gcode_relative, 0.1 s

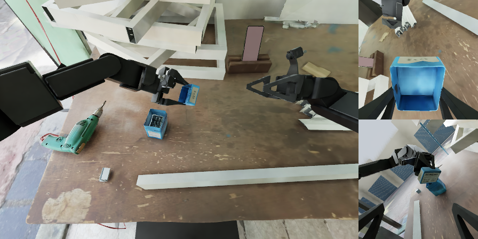R 523 -194 212, 1 100 2, 70 1 -71, 99. L 539 14 166, 0 -87 -48, -83 27 -48, 58. Base. Camera 217 25 560, 51 1 -86, 0 -100 -2

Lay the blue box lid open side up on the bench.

T1 G91 G1 X-0.2 Y-0.5 Z-1.5 A-0.1 B0.2 C0.0 S99.6
T2 G91 G1 X0.1 Y0.2 Z-6.2 A3.4 B1.5 C0.5 S44.8
